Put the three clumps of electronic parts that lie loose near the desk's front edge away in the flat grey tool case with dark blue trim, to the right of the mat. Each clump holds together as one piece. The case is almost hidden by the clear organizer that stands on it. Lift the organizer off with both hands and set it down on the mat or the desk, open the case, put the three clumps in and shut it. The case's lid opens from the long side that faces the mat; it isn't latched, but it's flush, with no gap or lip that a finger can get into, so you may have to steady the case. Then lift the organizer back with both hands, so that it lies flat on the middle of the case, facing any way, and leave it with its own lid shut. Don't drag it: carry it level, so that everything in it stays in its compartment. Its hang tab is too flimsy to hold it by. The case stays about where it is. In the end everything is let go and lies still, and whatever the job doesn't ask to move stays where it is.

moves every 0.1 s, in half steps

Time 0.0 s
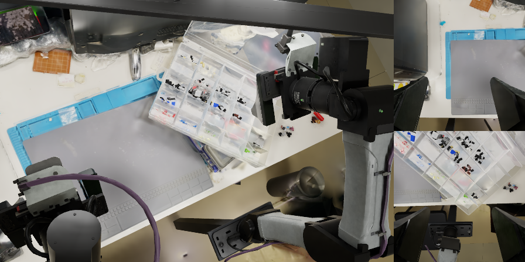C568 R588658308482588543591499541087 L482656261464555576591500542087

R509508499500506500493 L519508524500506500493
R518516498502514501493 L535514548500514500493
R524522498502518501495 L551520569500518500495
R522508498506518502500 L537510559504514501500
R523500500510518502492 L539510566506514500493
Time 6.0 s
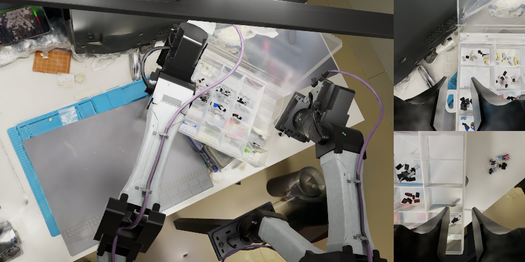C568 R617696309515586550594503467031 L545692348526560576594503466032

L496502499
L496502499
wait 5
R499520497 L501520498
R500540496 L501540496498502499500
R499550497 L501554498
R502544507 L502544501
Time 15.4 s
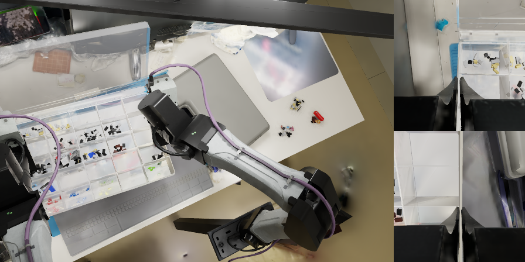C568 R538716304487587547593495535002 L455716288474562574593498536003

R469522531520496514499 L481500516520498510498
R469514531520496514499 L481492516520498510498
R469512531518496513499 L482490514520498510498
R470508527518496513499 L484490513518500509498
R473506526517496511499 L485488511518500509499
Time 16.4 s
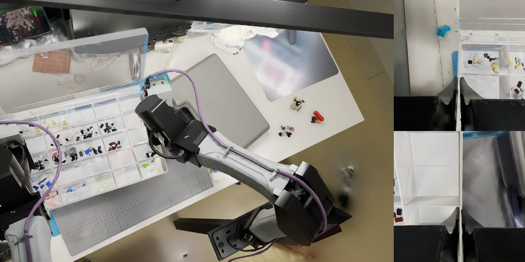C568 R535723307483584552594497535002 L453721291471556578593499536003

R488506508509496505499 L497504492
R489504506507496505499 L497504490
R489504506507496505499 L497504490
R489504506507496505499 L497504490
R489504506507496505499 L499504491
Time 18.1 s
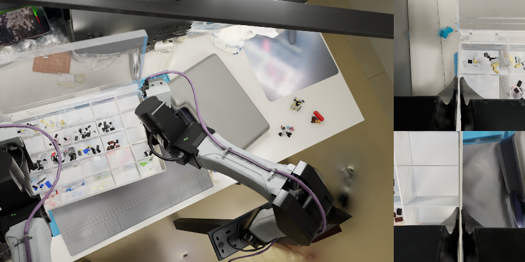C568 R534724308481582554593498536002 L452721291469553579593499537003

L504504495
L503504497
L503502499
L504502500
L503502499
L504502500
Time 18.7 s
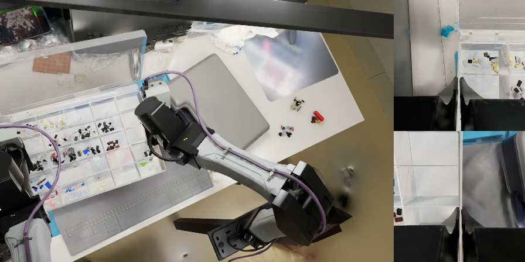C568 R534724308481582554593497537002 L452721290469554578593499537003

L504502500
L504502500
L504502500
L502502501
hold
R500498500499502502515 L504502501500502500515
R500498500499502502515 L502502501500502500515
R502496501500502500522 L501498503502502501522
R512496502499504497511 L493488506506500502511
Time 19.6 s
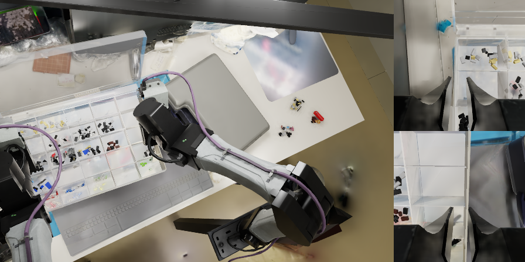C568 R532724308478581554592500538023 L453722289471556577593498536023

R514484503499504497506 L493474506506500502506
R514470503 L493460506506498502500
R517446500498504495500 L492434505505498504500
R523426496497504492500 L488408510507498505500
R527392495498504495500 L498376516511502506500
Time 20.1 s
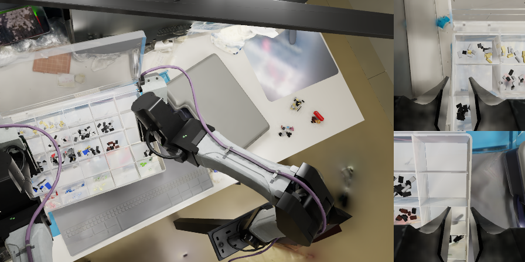C568 R530717309478581554593500538026 L455717287472559576593497536026

R531364492 L513354518514508508500
R559382492494508500500 L543386510513516505500
R589420491487510501500 L565428503512522502500
R616464488480514501500 L578466498510526502500
R601490487480512497500 L554486499507520503500
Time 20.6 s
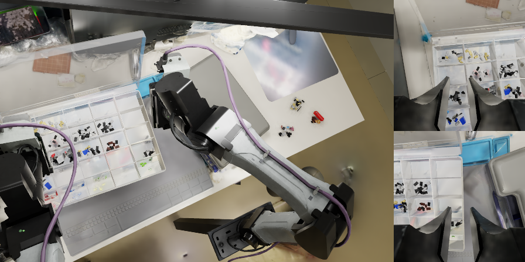C568 R535695313472577557594509533026 L466702287482554582597495524026

R601510483479510498495 L555490497507520503494
R604524480477508504495 L558482501511522504494
R616528482476510508500 L575478499515526506500
R595518487483508506500 L554474504515520506500
R582510486486506510500 L551474507517520506500
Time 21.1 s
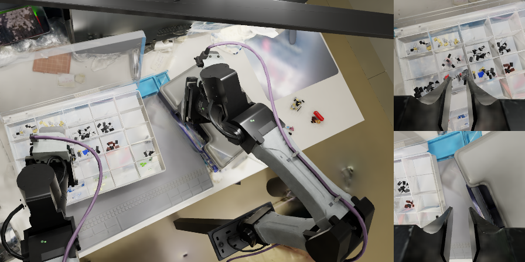C568 R551696315471580553595519523021 L481703284496554584599493509020

R583512485484504513500 L555474508517522506500
R597516488483506517500 L574476502519528505500
R580512492487506512500 L554468510519522505500
R570510486488502515493 L551466513521520506494
R570510486487502518493 L556464515523520507494
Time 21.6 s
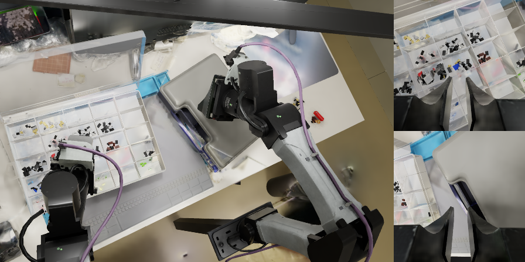C568 R564698317466580549594530515017 L495704281510554584599491494017

R588512489485506522500 L576466510524526505500
R570510486490504515500 L552462515524518505500
R562510479487500517500 L550456521526518504500
R562510477486500520500 L556456521529520502500
R582512482483506523500 L575460516529526502500
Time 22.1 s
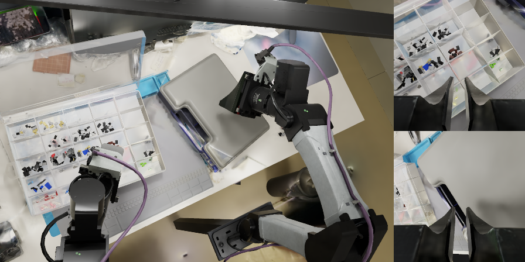C568 R579697321461577550590542506015 L509705279524552582597491478015

R565516476483504517500 L555458519527518502500
R554522471480500520494 L553454523528518500495
R556520472476500523494 L560454523530518499495
R574518479475504527500 L579456517530524499500
R557512479480504520500 L559456520529516498500
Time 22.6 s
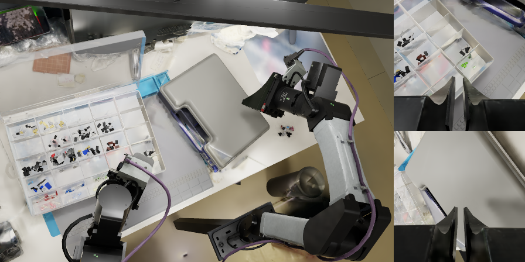C568 R595699324456576549585552495008 L524705276538549578592492461010

R550508476483500523500 L557454524527516495500
R550506474482500525500 L562454523527516495500
R567506481478504530500 L581460518527522495500
R552508475480504524500 L562464522526514495500
R543506471479504526500 L559466525524514494500
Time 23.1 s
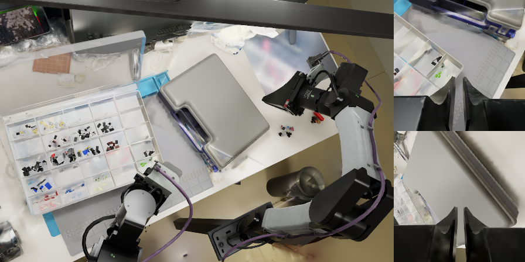C568 R609701327452573548579560488008 L538704274550545574584493447010

R544502470480504531500 L565464525524514494500
R560500478478506535500 L585464519524520492500
R547504473480506531500 L563458526524514492500
R536510467476506534492 L564452533528512489500
R530510466477506538492 L574450537530514488500
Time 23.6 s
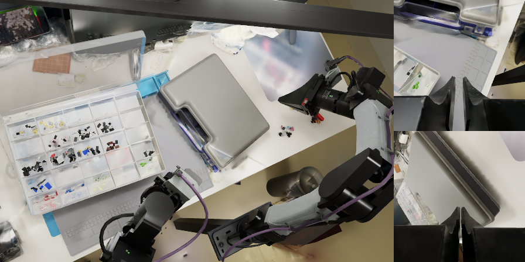C568 R622702330447570548571568481001 L550707271560545566576493436010

R536512473476510540500 L589452536530518488500
R527538468474516546500 L591460548533516487490
R507556460473518549500 L588464561534510483490
R487546461475512544500 L569462565534506483500
R474554460475514544500 L558462567535500481500
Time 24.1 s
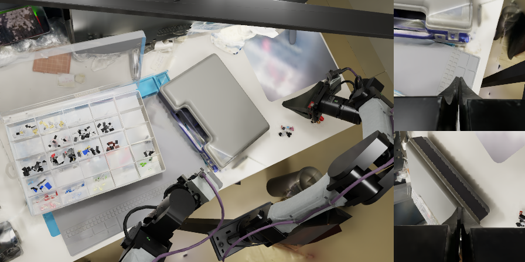C568 R629711330439564546557576470000 L564714271568545558568493427000

R473554464478514541500 L548456572536496479500
R475556465479516539500 L545458573536496479500
R479548471483516534500 L538456568532494482500
R479534471485512528500 L535454565531494482500
R479522471489510524500 L533452564531494482500
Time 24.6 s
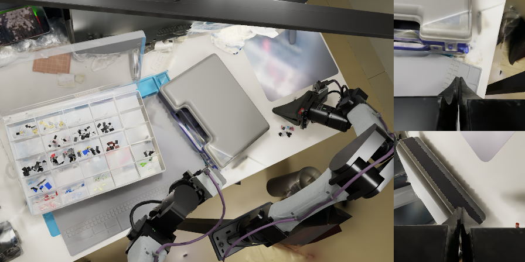C568 R626721328434560546547580462000 L569718275570540559566494425000

R480516469490508520500 L530458561528492483500
R477516465488508519500 L525460557527492485500
R479514466488506519500 L526458555525492484500
R478510468488506519500 L524456556525492484500
R478508468491506518500 L524458556525492484500
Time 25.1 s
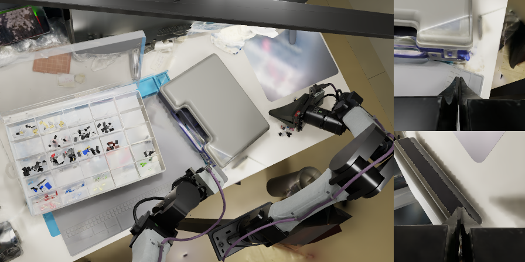C568 R625724327434559547546580462000 L571721277571538559566495425000

R477510465488506519500 L522460553525490486500
R479504466488504519500 L519458550525490486500
R483498472489504517500 L516454547522490487500
R483496472489504517500 L513450545522490487500
R483496472489504517500 L511452545522490487500
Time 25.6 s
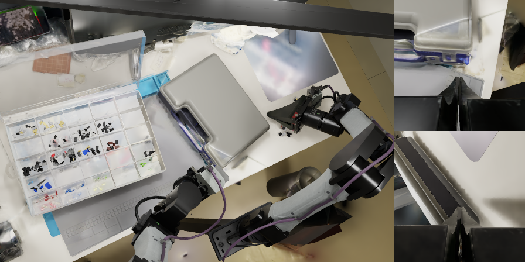C568 R625725326434559547545580462000 L573722278572536559565495424000

R483496472488504519500 L511452545522492487500
R483496472488504519500 L511452545522492487500
R483496472489504517500 L508458540519492488500
R487498473488504515500 L504466529516494491500
R486498480489502511500 L502474518511496494500
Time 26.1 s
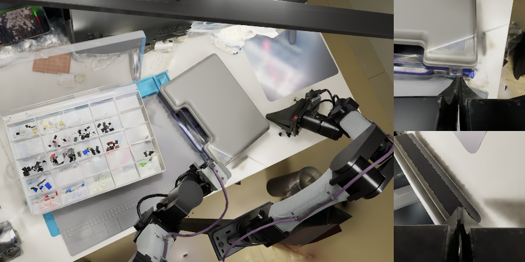C568 R623725324432557547540582459000 L574718282571529564567497426000

R492496488493500508500 L500482511508498497500
R494498493496500505500 L502490505
R497500497 L501496503
hold
hold
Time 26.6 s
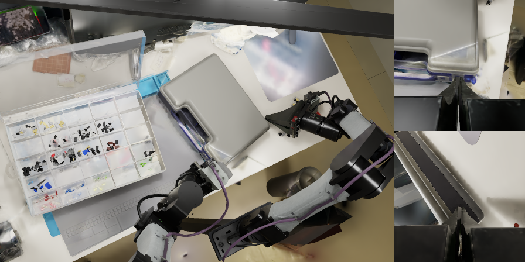C568 R622725322430556545537582457000 L575715284571526565568498427000

hold
L499504497
hold
L499504497
L499504497
L499504497
hold
R497500503 L497504503
R492500503501498498500 L496502511500498500500
R490500503 L498504512
R489500500 L499502515
R490500498 L499498513
R489500500 L499496513
R492498503 L498498510
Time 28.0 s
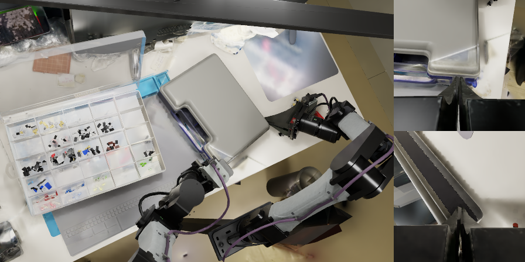C568 R621726321430555544536582455000 L576716285571526565568498427000

R495496507504498495500 L499502508
R497494507507498494500 L497502507
R497494507507498494500 L499500508
R495494507504498495500 L499498508
R495494507505498493500 L499500508
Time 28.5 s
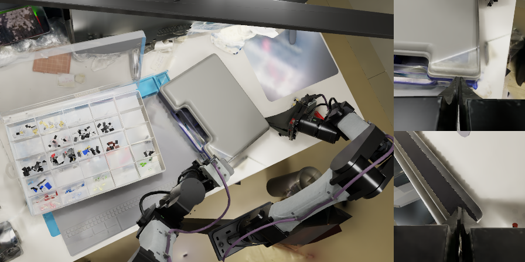C568 R621726321429555544536582455000 L576716285571525565568498427000

R493492506504498495500 L500502506
R493492506506498496500 L500502506
R494492504504498495500 L500502506
R492492503504498495500 L500500506
R492490503504498495500 L500502504
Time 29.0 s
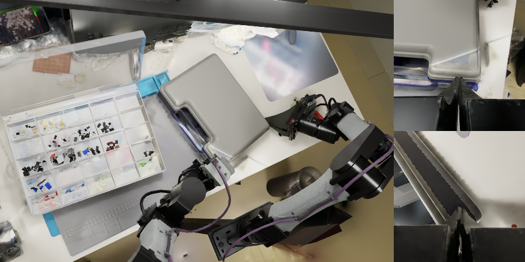C568 R621726321430555545536582455000 L576715286571525565568498427000

R490490503504498495500 L500502506
R491490501 L502502507
R492490499 L503502508
R493492497 L503502508
R491492496 L505502510
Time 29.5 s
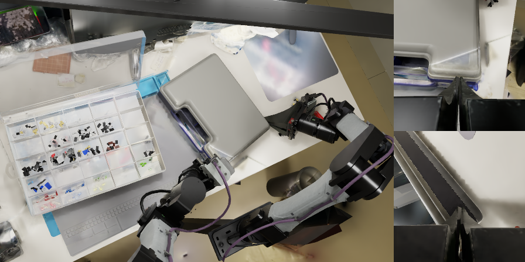C568 R621726321431556546538582457000 L576716286571526565568498427000

R491492495 L505502510
R491492495 L505500508
R491492495 L503498508
R490494492 L503496508
R492496493 L503496508
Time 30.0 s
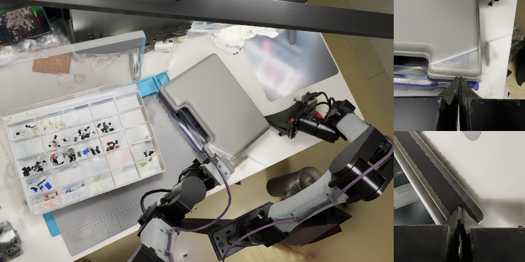C568 R621725322432556546540582459000 L576716286571526565568498427000

R492496493 L503496508
R490498492494500504500 L503496508
R490498492494500504500 L503496508
R491498490496500505500 L504496506
R491498490496500505500 L502496507
R490498492496500505500 L502496507
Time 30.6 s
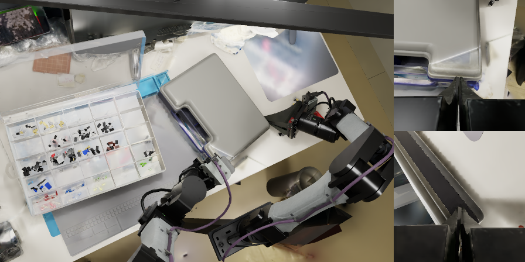C568 R621725322432557547540582459000 L577716286571526565568498427000

R490498492496500505500 L502496507
R492498493494500504500 L502496507
R491498490493500506500 L505494508
R489498489493500506500 L506492511
R487498489493500506500 L510484512503498497500
R486498486493500506500 L513476516507498494500
R486498486493500506500 L516466519511498489500
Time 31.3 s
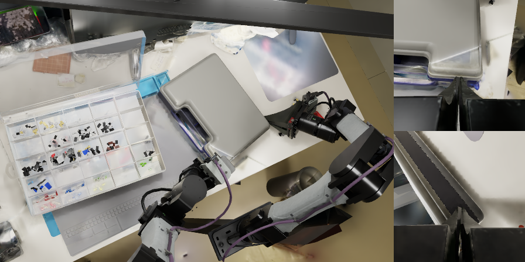C568 R621725322432557547541582459000 L576717286571527565568498427000

R486498486493500506500 L517454523514498486500
R486498486493500506500 L520438527519498479500
R486498486493500508500 L523418530525498473500
R486500486493500508500 L525404531529498468500
R484500485490498509500 L527388532534498466500
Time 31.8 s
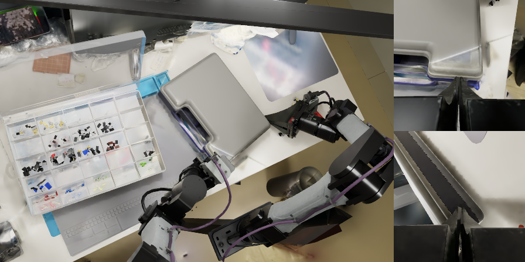C568 R621725322433557548542582460000 L577717287571526565568497427000

R483500483490498509500 L525374531538498461500
R485500484489498511500 L525358531544498459500
R483500483489498511500 L525360531543498461500
R483500483489498511500 L523348530546498458500
R482502480489498513500 L522344527549498456500
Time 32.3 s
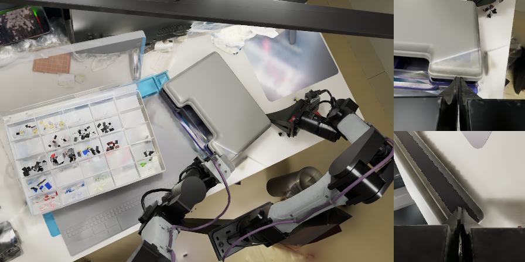C568 R622725323434557549543582462000 L578713288572518567569496427000

R480502480487498512500 L519356524545500459500
R482502480486498514500 L516360521545500461500
R483502478485498516500 L511366515541500464500
R487502482485498516500 L503382508536500469500
R492502488485498516500 L496398499530500473500
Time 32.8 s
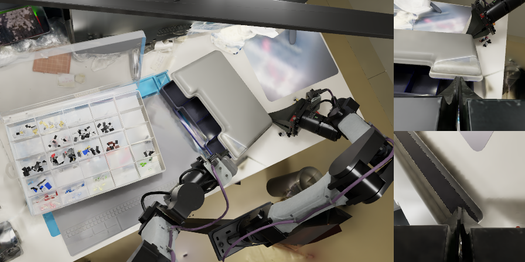C568 R622725324435558549544581461000 L580700290573499568568498427000

R495502492485498516500 L485422488520500480500
R499504497490500515500 L476444478514500486500
R500506500493500512500 L467478468503500497500
R504506506499500508500 L464498465497500503500
R512510513 L466510470494500504500
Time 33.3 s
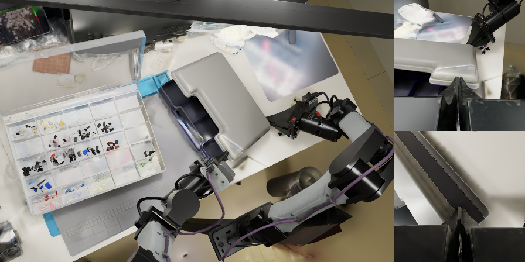C568 R620723321431558543539580454000 L578696288573494569569499427000

R516512519506500500500 L472524477490500509500
R516514519508500501500 L477536481487500512500
R518514520508500501500 L482540480486502514500
R518512520510500497500 L482538480486502514500
R519508518511500494500 L482534480488502515500
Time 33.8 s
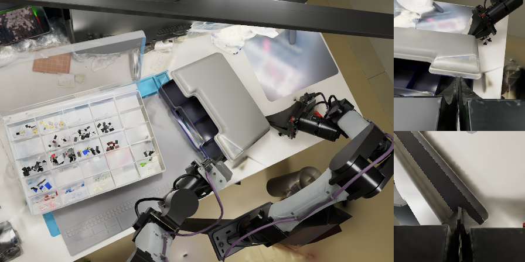C568 R620724321428556542536581454000 L576701287572501569569498428000

R520504516509500493500 L481532482489502513500
R518504513509502493500 L481530482489502513500
R515506510507502494500 L482526480489502511500
R511508506504502495500 L482524480492502510500
R507506505 L484516481493502508500
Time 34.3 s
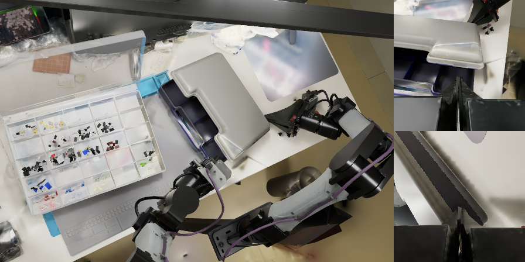C568 R621724323430556544538582457000 L576705287572508569569497428000

R504506501 L485510484495502507500
R502504501 L485508484496502505500
R501504498 L485504484
R499504497 L485502484
R500502496 L485502484
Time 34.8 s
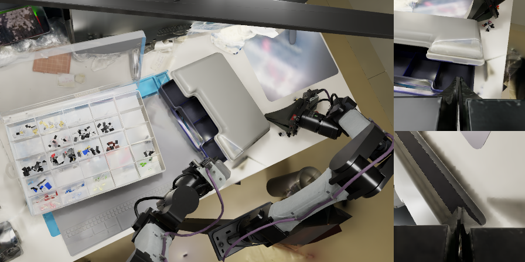C568 R622725324430556545539582458000 L575706286572510569569498428000

R500502496 L488502487
R498502495 L495502490
R498502495 L498504493
R498502495 L500504494
R500502496 L501502496
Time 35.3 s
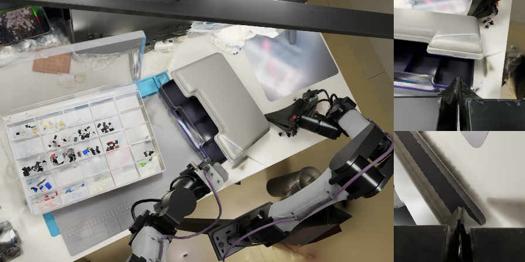C568 R621725323430556545538582458000 L574707285572511568569498427000

hold
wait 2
L500504500495500507500
L499512502489500511500
L499516502485500516500
L500518504485500518500
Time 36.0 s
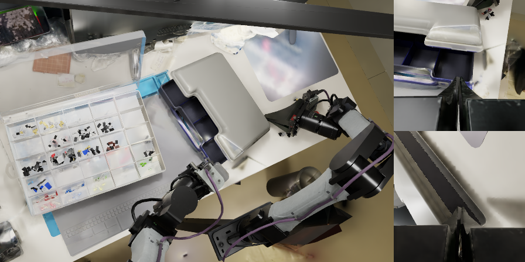C568 R622725323430556545538582458000 L573709284572519567569498427000

L503510508489500513500
L505502508495500509500
L505498508
L506492511
L508484514
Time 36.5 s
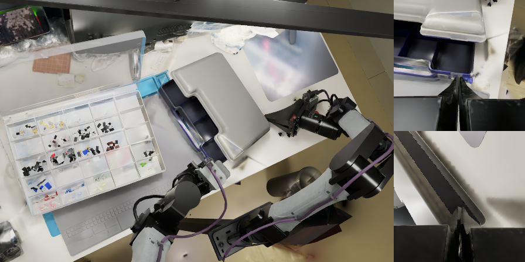C568 R622725323430556545538582457000 L572712283571527566568498427000

L510480514
L508482512
L504490506
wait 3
L503500503501498498500
L505500504503498497500
L507506509501498498500
L510510512
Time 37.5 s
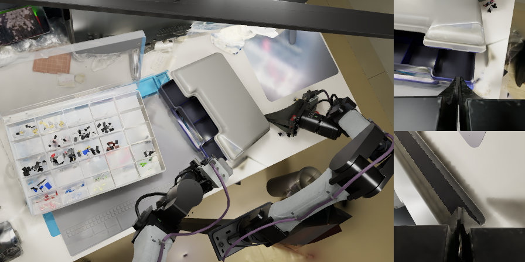C568 R622725323430556545538582457000 L573709285571524566568498427000

L516512519
L519520518
L521524517
L522522515
L524514516
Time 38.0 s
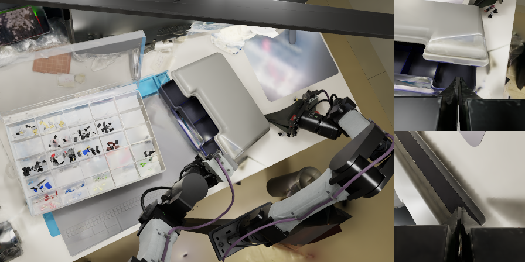C568 R622725323430556545538582457000 L576709288571523566568499427000

L523512517501498496500
R520484514 L520508514503498493500
R542468529 L517508511505498491500
R563454543 L515500510507498488500
R574444530499504491514 L524474516513498483500
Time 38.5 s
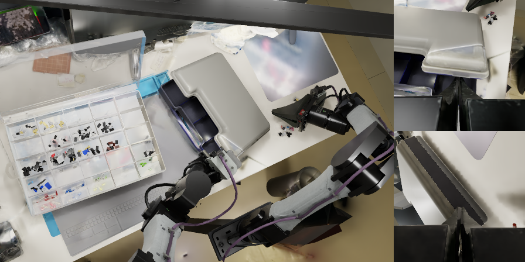C568 R628721328431556546537582456001 L579708291572519567568500427000

R571440506492508488507 L529454520517498479500
R550456487484514485507 L539436528514498480500
R536468484479518481500 L545422532512498481500
R519474488482518480500 L547420533511498483500
R516468491483520477507 L547434533504498489500
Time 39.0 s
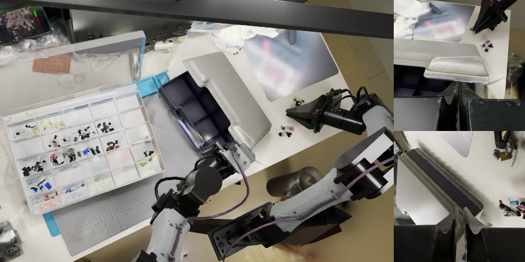C568 R636717325439566544537573442009 L586694296574506567567501426000

R519468496485522471507 L547448535497496492500
R525474503490522470505 L545456534495496496500
R526480506491522469507 L550464538493496497500
R529484509489524466507 L555482542489496500500
R527484508491522467500 L553496540489496502500
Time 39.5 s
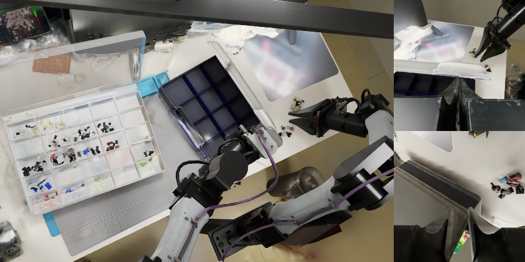C568 R638716321451578540534559426021 L595678304574501568568502426000

R528482511492522465506 L558506544489496502500
R525480512491522462506 L561514547486496503500
R522482515492520465500 L559518546489498502500
R523482513493522463507 L562526549489496502500
R525482512493524463507 L566532553486496503500
